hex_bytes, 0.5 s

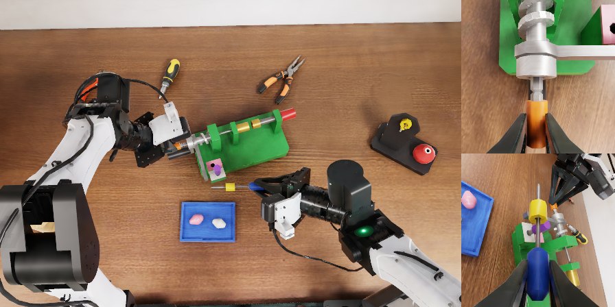R 57 733 212, -84 38 37, -1 -70 71, 16. L -137 797 323, 51 85 16, 30 0 -95, 14. Camera 883, 0 93 36, 100 1 0

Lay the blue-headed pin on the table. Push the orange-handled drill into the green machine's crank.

800800800800800800FCC84D8008257F382580DFFF
